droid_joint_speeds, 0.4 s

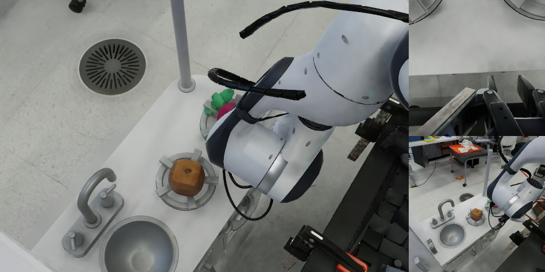R joints -9 84 15 -91 77 196 94, 494 -36 19, 14 -2 -99, 1 -100 3, 31. Camera 363 382 1061, 25 -35 -90, -81 -59 0

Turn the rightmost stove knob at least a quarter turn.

[0.41, -0.29, -0.37, -0.24, 0.18, -0.30, 0.16, 0.00]
